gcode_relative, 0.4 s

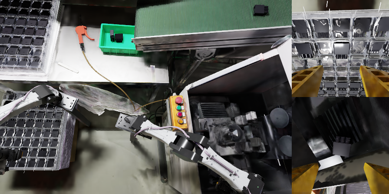R -99 -695 100, 16 -10 -98, -98 8 -16, 77. L -371 412 -219, 4 -1 -100, -29 96 -2, 62. Camera -161 -247 956, 34 2 -94, 32 -94 10

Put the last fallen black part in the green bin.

T1 G91 G1 X0.6 Y-0.2 Z0.6 A0.3 B-0.2 C0.3 S77.6
T2 G91 G1 X0.0 Y0.0 Z0.0 A0.0 B0.0 C0.0 S63.1
